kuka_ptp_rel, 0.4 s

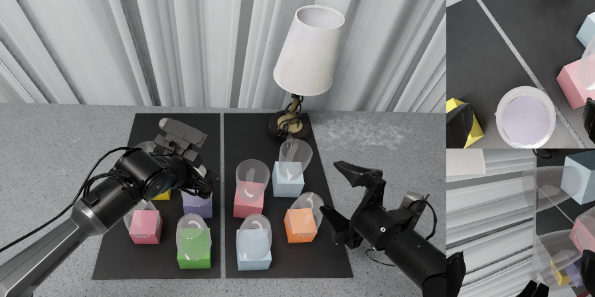R joints 9 44 -47 20 30 82, 262 -204 235, 87 39 -31, -36 5 -93, 99. L joints -39 89 -84 7 51 -13, 340 73 180, 56 -31 -77, -50 -87 -1, 99. Camera -22 4 699, 63 1 -77, 1 -100 0

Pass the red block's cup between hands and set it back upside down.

R: GRIP(99.8)
L: PTP_REL {A1 0.79, A2 6.07, A3 -10.03, A4 -18.15, A5 3.59, A6 26.99}
L: GRIP(99.8)
